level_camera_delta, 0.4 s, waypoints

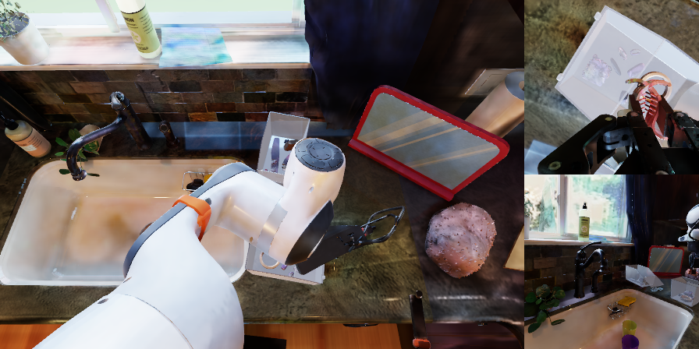R 71 691 185, -1 100 -10, -92 -5 -40, 20. Camera 850, -1 88 47, 100 1 0

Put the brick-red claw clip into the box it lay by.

R452530507511478499480
